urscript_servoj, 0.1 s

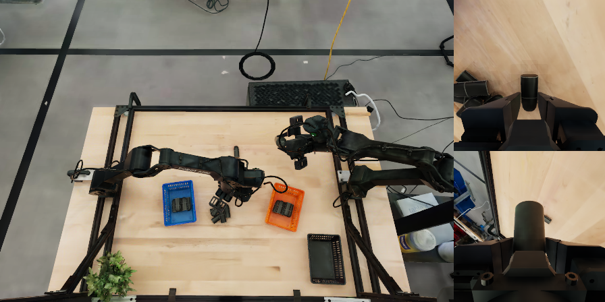R joints -27 58 31 -11 -2 -51, 142 -182 148, 33 70 -63, -79 -16 -59, 38. L joints 1 136 111 -65 -1 30, -10 5 34, 1 0 -100, 85 -52 1, 20. Camera -292 8 1031, 41 0 -91, 0 -100 0
servoj([-0.4751, 1.0147, 0.5379, -0.1966, -0.0324, -0.8856]) # right
rq_move(134) # right
servoj([0.0150, 2.3678, 1.9358, -1.1418, -0.0181, 0.5303]) # left
rq_move(192) # left

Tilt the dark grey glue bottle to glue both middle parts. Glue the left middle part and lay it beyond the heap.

servoj([-0.4709, 0.9984, 0.5515, -0.2447, -0.0140, -0.8317]) # right
rq_move(255) # right
servoj([0.0118, 2.3803, 1.9221, -1.1242, -0.0155, 0.5196]) # left
rq_move(255) # left
